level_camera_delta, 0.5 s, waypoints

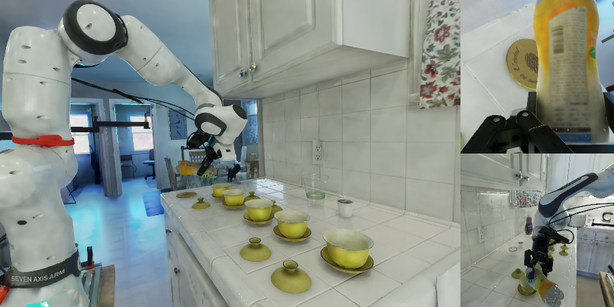R -133 147 972, -50 65 57, 28 -50 82, 63. Camera 280, 0 9 100, 100 5 0

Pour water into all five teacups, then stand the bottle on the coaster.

R498500500499500500460
